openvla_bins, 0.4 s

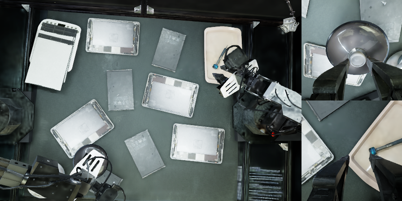R 244 -104 771, -41 -38 83, 77 -63 9, 31. L -205 209 711, -8 6 99, -58 81 -10, 28. Camera 840, 6 -7 -100

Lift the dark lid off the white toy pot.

128 128 128 128 128 128 127 158 117 150 128 128 128 0
